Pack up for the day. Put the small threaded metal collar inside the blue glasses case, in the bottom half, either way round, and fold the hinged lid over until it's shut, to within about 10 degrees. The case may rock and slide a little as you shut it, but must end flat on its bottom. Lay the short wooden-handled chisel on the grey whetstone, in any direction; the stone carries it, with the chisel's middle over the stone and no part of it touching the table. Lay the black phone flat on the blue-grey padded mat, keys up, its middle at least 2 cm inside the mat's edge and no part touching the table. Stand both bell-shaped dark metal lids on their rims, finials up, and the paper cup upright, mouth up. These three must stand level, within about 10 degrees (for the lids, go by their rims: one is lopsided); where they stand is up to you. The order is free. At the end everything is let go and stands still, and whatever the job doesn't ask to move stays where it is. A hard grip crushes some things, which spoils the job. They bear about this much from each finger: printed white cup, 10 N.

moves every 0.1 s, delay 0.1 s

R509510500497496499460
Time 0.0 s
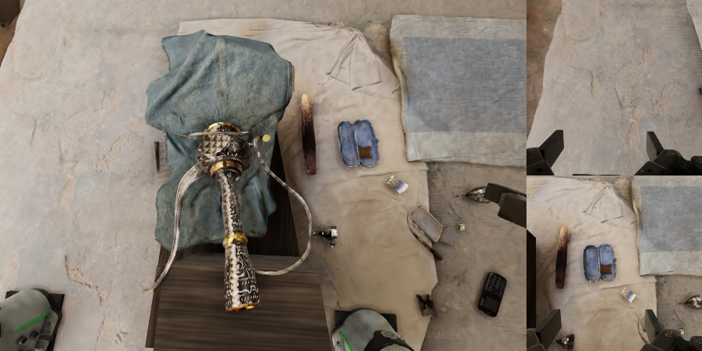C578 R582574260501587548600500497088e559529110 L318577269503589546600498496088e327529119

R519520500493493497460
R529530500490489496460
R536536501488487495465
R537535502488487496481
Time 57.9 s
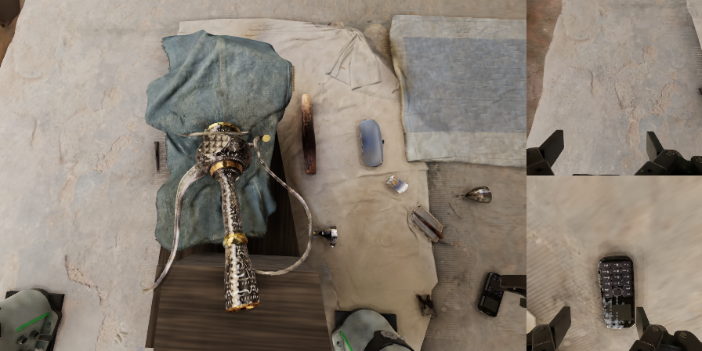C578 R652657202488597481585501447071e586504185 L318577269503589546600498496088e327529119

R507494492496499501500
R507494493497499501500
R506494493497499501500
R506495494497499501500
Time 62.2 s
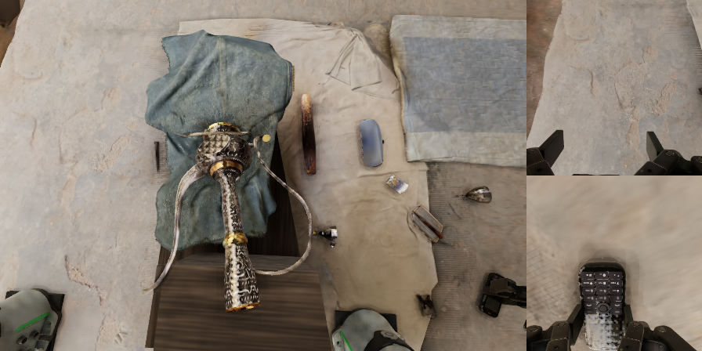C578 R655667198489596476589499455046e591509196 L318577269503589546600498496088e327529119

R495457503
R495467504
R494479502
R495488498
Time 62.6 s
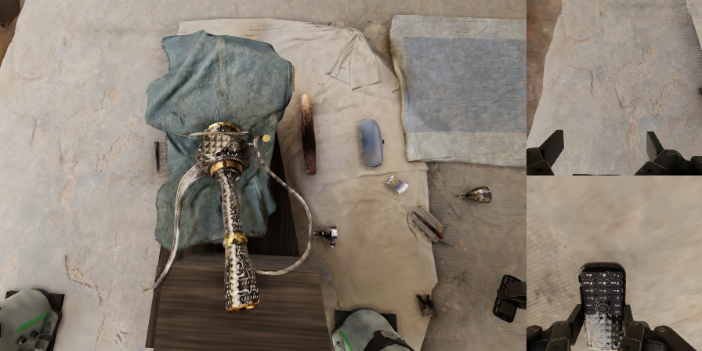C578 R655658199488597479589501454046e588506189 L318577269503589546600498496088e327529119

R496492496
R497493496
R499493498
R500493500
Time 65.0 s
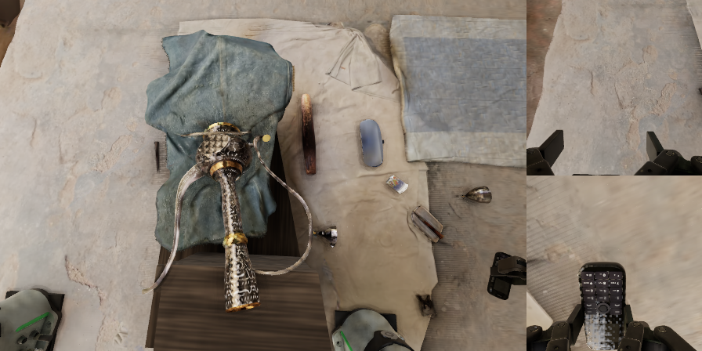C578 R649653216491597476592499461046e584504188 L318577269503589546600498496088e327529119

R494494547500499501490
R495496540
R495498542500499501490
R495500543499499501490
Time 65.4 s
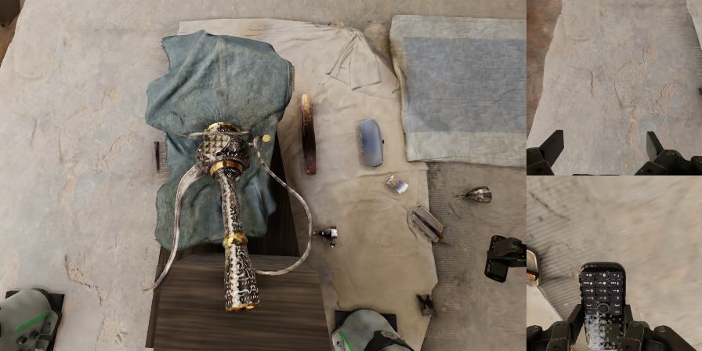C578 R646651227492597477593499464046e582505190 L318577269503589546600498496088e327529119

R494500548499498501490
R496501540
R496502542499499501490
R495503545499499502490
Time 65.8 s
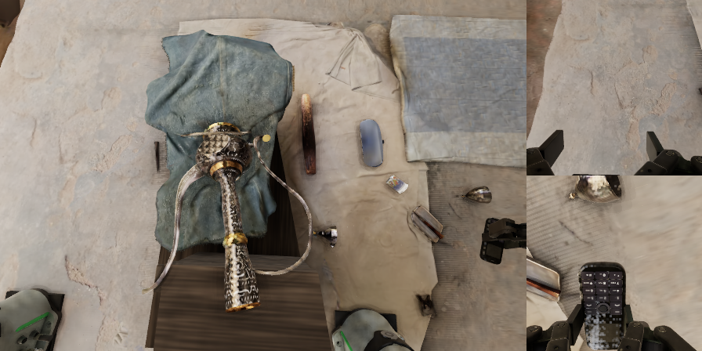C578 R644650238493597476594499467046e581506195 L318577269503589546600498496088e327529119

R494503550499499502490
R495503542
R495505544499499501490
R493506546499498501490
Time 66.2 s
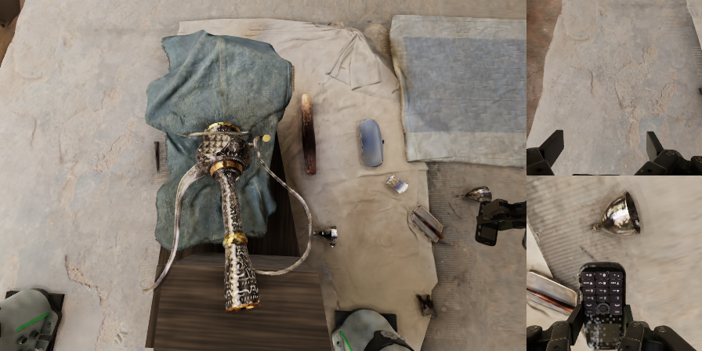C578 R642649249494597476595499470046e581508201 L318577269503589546600498496088e327529119

R491506551499498502490
R493506542
R493508544499499502490
R493509547500499502490
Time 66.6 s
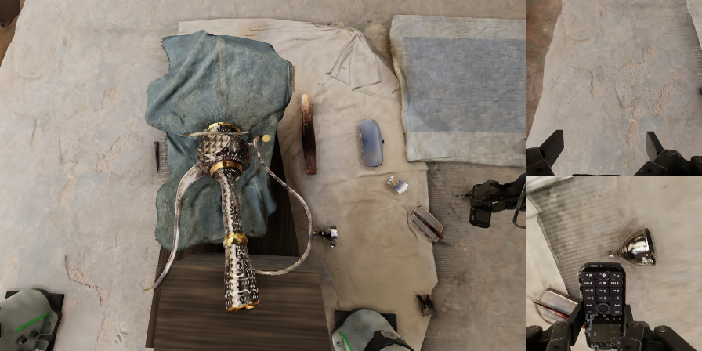C578 R640649260495597475596498474046e580510207 L318577269503589546600498496088e327529119

R491509552500498502490
R491509543
R490510545499499502490
R490512547499499502490
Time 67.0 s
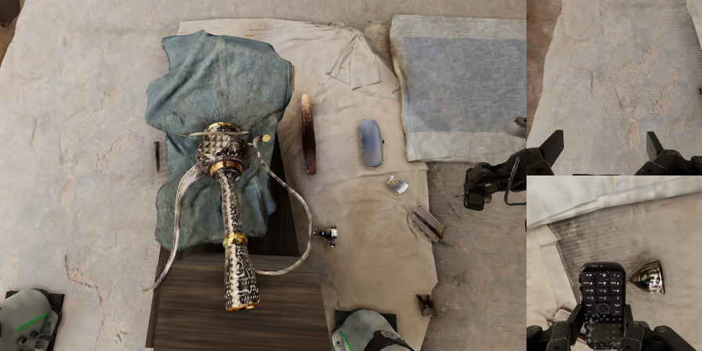C578 R638649272496597475597498477046e579514213 L318577269503589546600498496088e327529119

R489513553500498502490
R491512544
R490513546500499502490
R489514547499498503490
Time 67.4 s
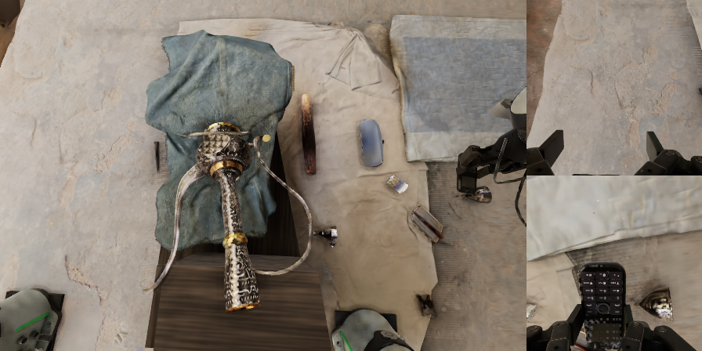C578 R636651283498597475598497480046e579518220 L318577269503589546600498496088e327529119

R487514553500498503490
R489514545500499503490
R488515546500499503490
R488516547500498503490
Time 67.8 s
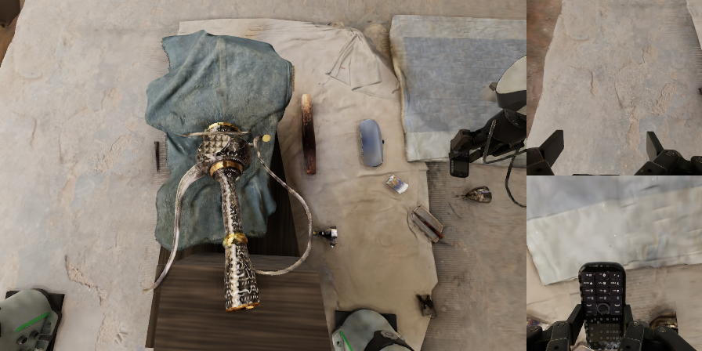C578 R633652294498597475599497484046e579523226 L318577269503589546600498496088e327529119

R487515549500498503490
R488514540500499503490
R489519534500500503490
R491523528500500503490
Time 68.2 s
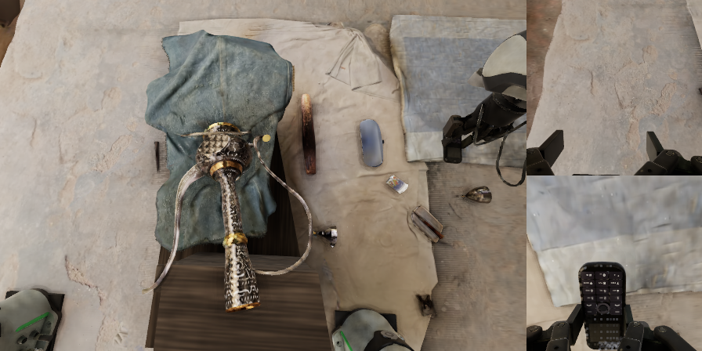C578 R631653304500597475599497487046e579528231 L318577269503589546600498496088e327529119

R491524525500500504490
R491523522500501504490
R491522518500501504490
R492521514500502504490
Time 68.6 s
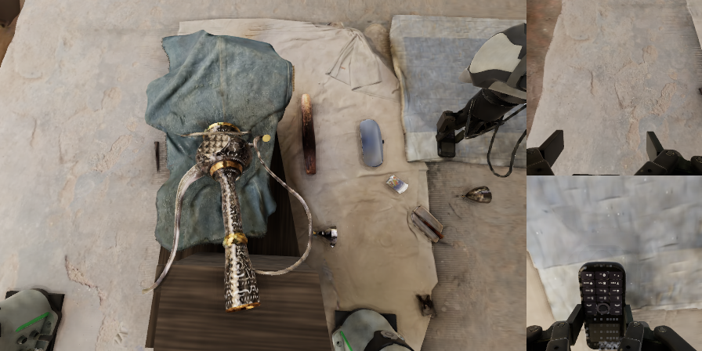C578 R631657308501597474599496488046e579532235 L318577269503589546600498496088e327529119

R492520511500502504490
R492520509501502504490
R492517509501502504490
R492517509501502504490
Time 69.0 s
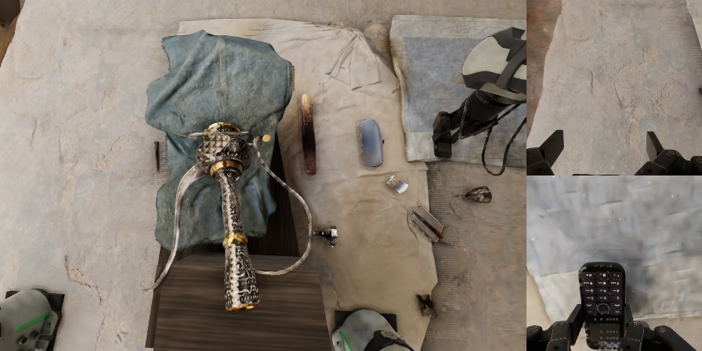C578 R631660309501596473599496488046e579535236 L318577269503589546600498496088e327529119

R493518510502502504490
R493518511502502504490
R493516511502502504490
R493514511502502504490
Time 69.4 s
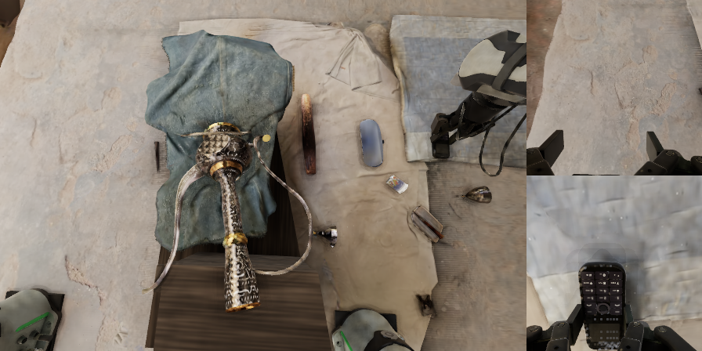C578 R631662308501596472599496488046e579535237 L318577269503589546600498496088e327529119

R494513511502502504490
R494512511503502504490
R493512511503502504520
R495511509502501503520
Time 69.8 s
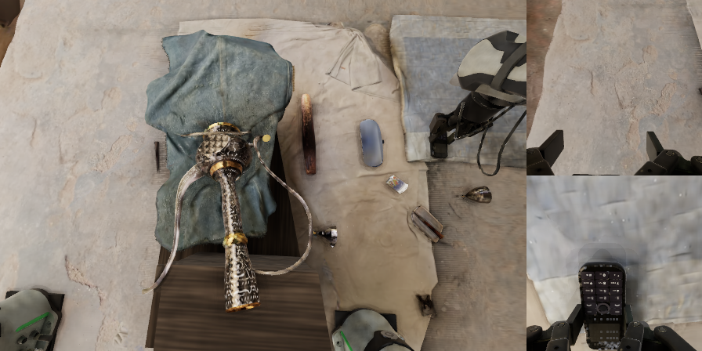C578 R630663310498596474599498486046e579536238 L318577269503589546600498496088e327529119

R498508506501500502520
R499505504500499501513
R500501502
hold
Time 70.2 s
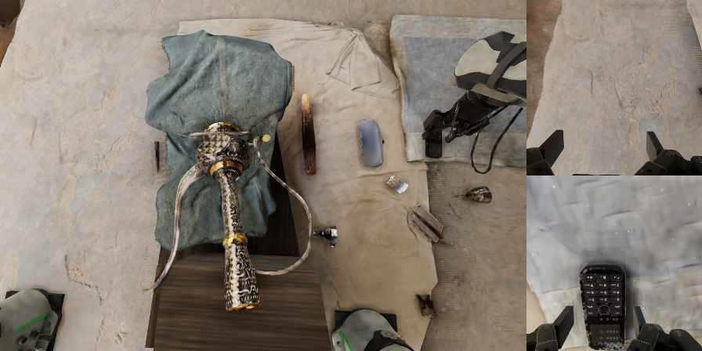C578 R629665312497597474599499486066e580538239 L318577269503589546600498496088e327529119

R499498498
R499498497
R499498497
R499498497
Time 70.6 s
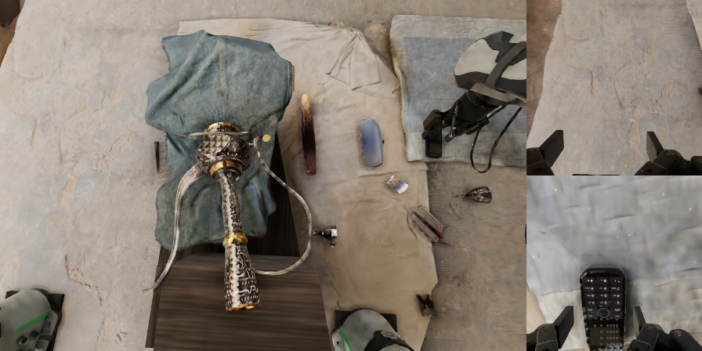C578 R629665312497597475599499487066e580539239 L318577269503589546600498496088e327529119

R499498497
R499498497
R499498498
R499498498
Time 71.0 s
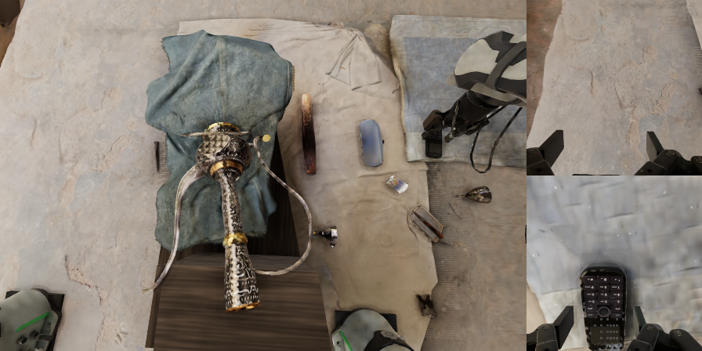C578 R629665311497597474599500487066e580539239 L318577269503589546600498496088e327529119

R500498499
R500498499
R500498499
R500498499
R500498499
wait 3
R500501498
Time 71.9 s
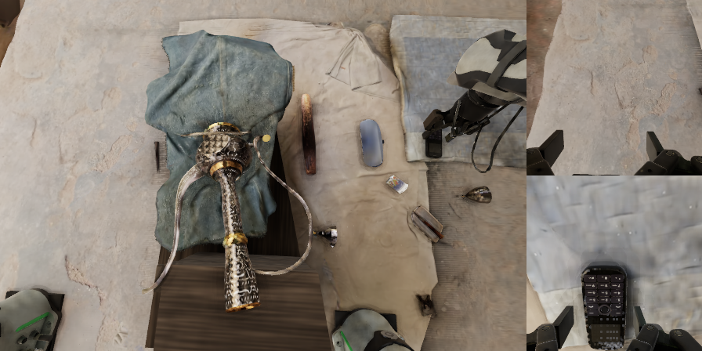C578 R629665312497597474599500487066e580538238 L318577269503589546600498496088e327529119

R500501498
R500485500
R500470502
R504462497504505496508
R508459491507510493508
R509471481509515489507
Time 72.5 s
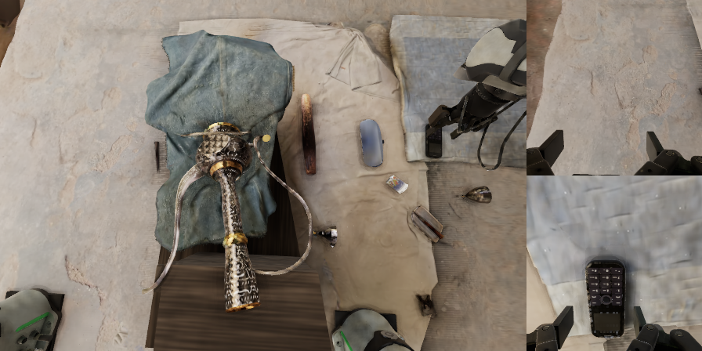C578 R630656312497597477599499483074e579533235 L318577269503589546600498496088e327529119

R508484473510518486500
R505495469511519485500
R504500467511519484500
R504500468511519484500
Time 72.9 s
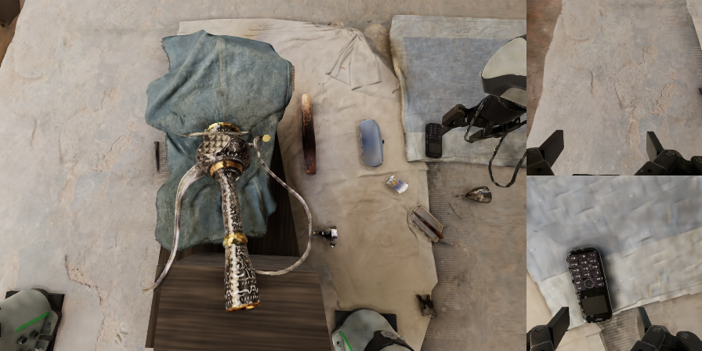C578 R634653306505599488593491464074e576524227 L318577269503589546600498496088e327529119

R505497470511519484500
R505495472512519484500
R505494474512519484500
R505494475513518484500
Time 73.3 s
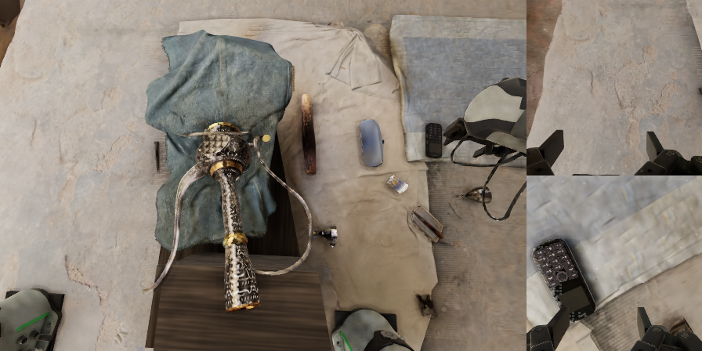C578 R637653297519598497581483445074e571518221 L318577269503589546600498496088e327529119

R504494476513518485500
R504493478513518485500
R504493479514518486500
R505493481514518486500
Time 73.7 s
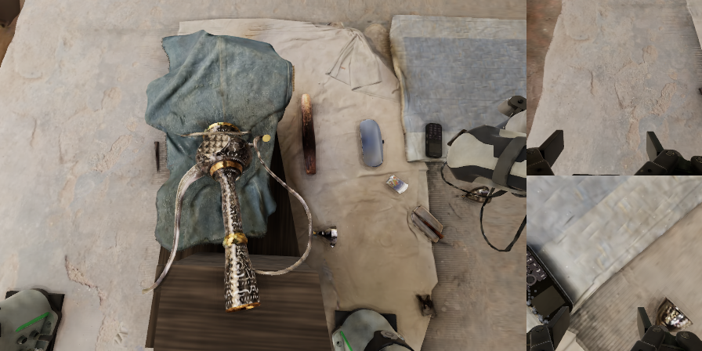C578 R640653289534594503565479427074e565515217 L318577269503589546600498496088e327529119

R505493482514517486500
R507494483514517485500
R511494484513517483500
R514495485513517482500
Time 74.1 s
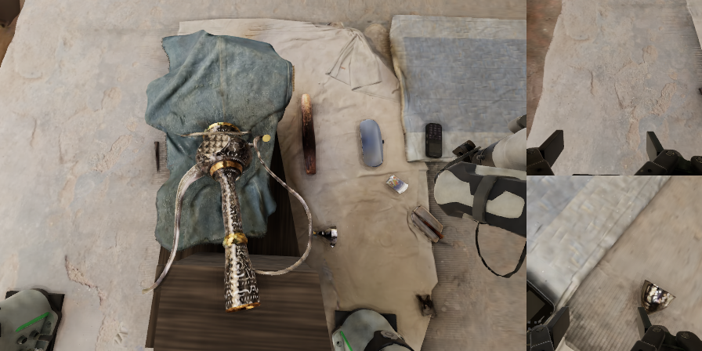C578 R640652281544590507547484413074e556515217 L318577269503589546600498496088e327529119

R517494486512518480500
R518492486513518480500
R519490488512517480500
R517489494510512483500
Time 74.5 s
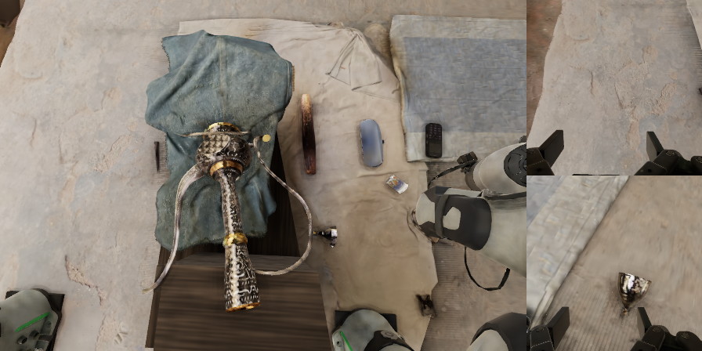C578 R643653273556582506526488404074e543521221 L318577269503589546600498496088e327529119

R516488497509510484500
R514487499509508486500
R512486499508507487500
R510487500508506489500
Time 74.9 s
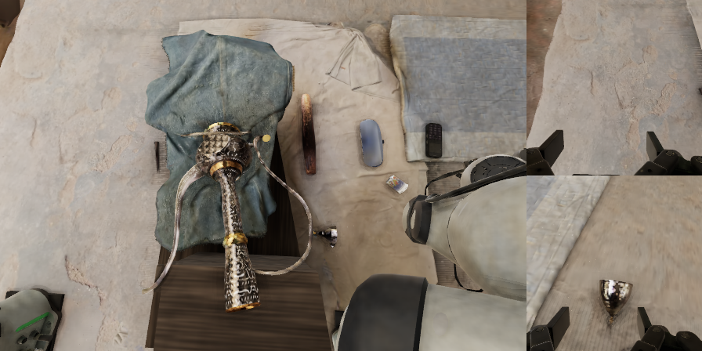C578 R646653269565576503514492401074e533529224 L318577269503589546600498496088e327529119

R509487500507505489500
R508488501507505490500
R508488501507505490500
R506489503506504491500
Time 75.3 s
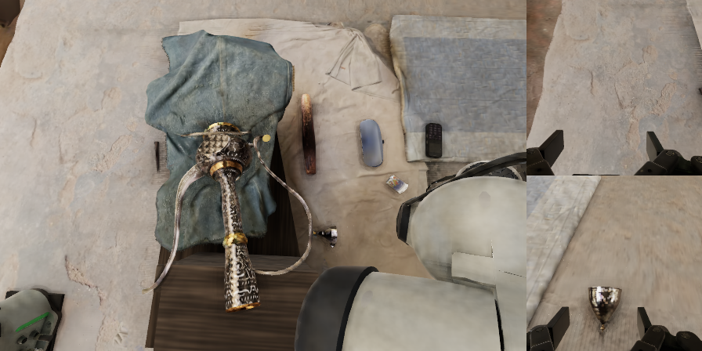C578 R648652266569572501506496400074e528534225 L318577269503589546600498496088e327529119

R505490506505501492500
R503490508504500493500
R502491509503499494500
R501492510503498495500
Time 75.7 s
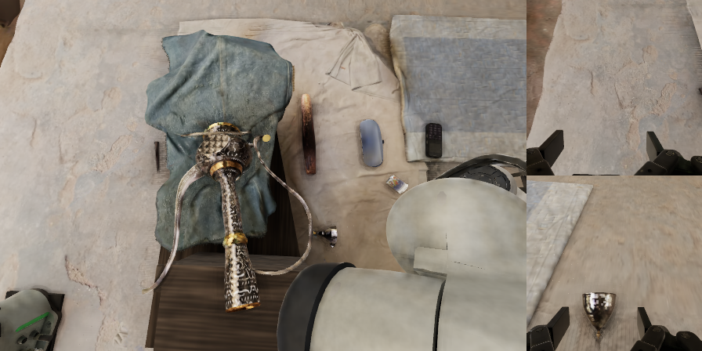C578 R649652265572570500503497400074e525537226 L318577269503589546600498496088e327529119

R500492510503498496500
R501493509502498496500
R501495505501499497500
R502496503
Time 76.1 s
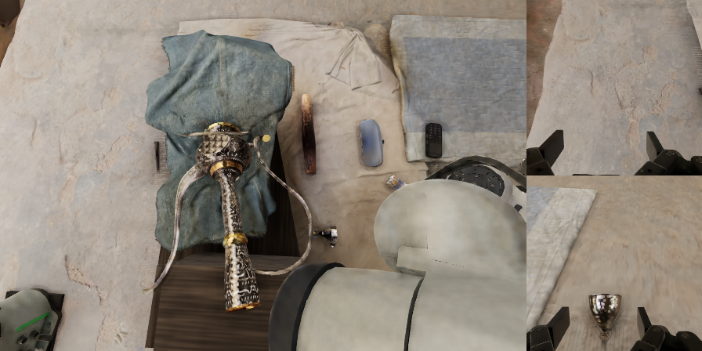C578 R648651267574568503505499400074e523538226 L318577269503589546600498496088e327529119

R502497501
R502498501
hold
hold
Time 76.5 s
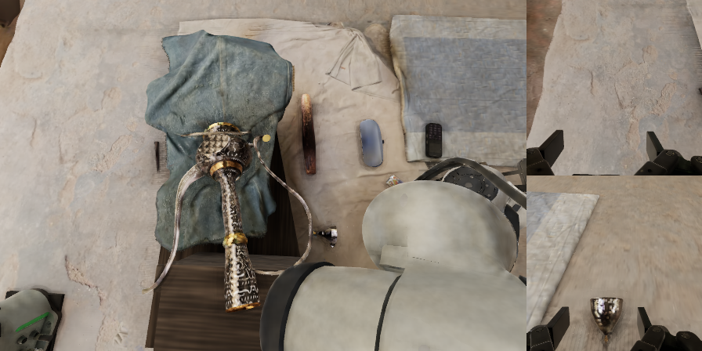C578 R649650267575566503505499400074e522540226 L318577269503589546600498496088e327529119

hold
R499501501
R499501501
R499501501
R499501501
R499501501
R499501501
R503513501
R508525501500498501500
R513536502
R519542501
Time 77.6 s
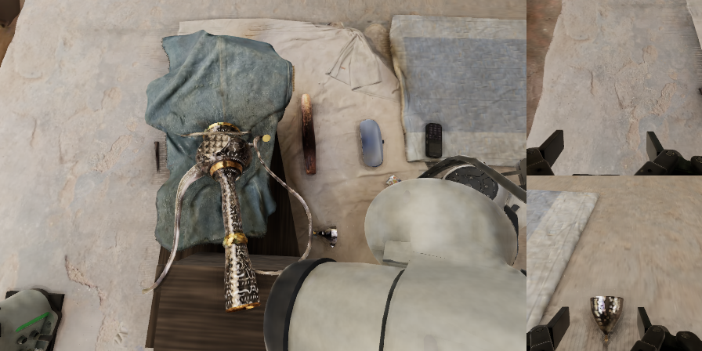C578 R649653267574567504506500400074e524541229 L318577269503589546600498496088e327529119

R521538501
R520533502
R515526502
R510521502
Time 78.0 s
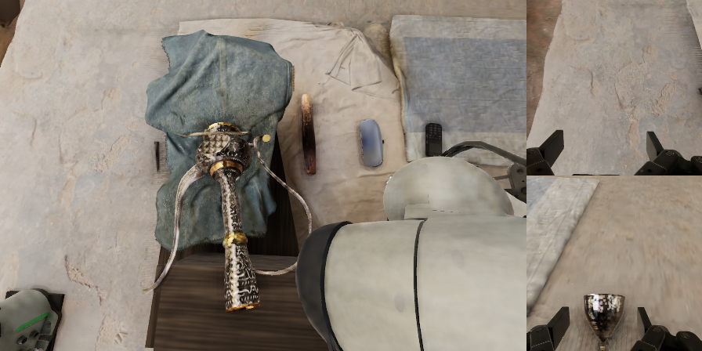C578 R654662267573568505506500400074e530546236 L318577269503589546600498496088e327529119

R506515500
R504512499
R503509499
R503508498
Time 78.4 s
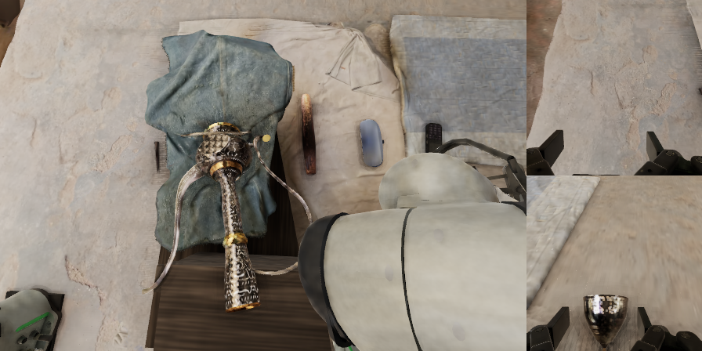C578 R655664268574567505507499400074e531549238 L318577269503589546600498496088e327529119

R503508498
R503508498
R503508498500501499470
R503506499500500499470
R503503500500500499471
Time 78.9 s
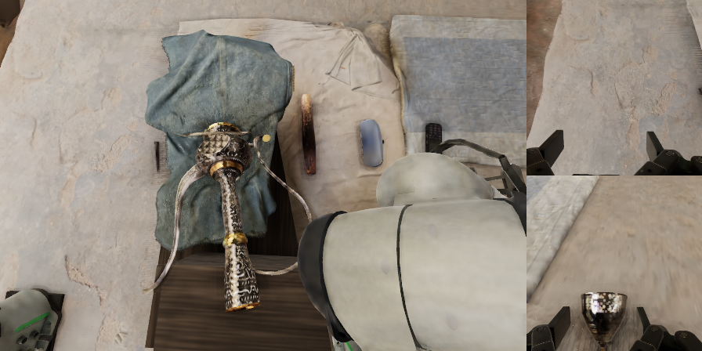C578 R655666268574567504506499400055e531550239 L318577269503589546600498496088e327529119

R502500500500500500489
hold
hold
hold
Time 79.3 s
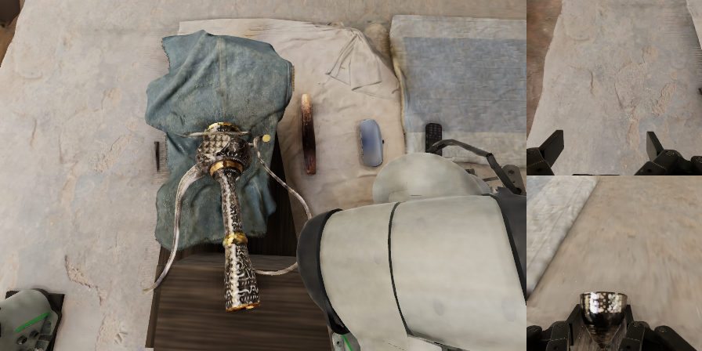C578 R656666268575566504506500400047e531552239 L318577269503589546600498496088e327529119

hold
R498499500
R498499500
R498499500
R498488500500500501460
R498477499500500501460
R498464499500500501460
R496455498
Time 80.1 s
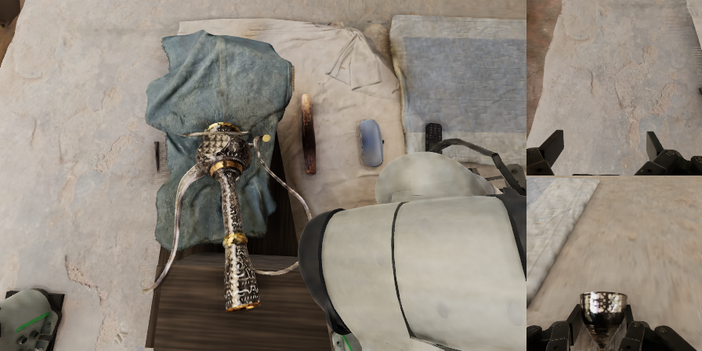C578 R658662269575566505506501400047e531549238 L318577269503589546600498496088e327529119

R492465494
R488479491499500503490
R487491490498499503490
R490496490
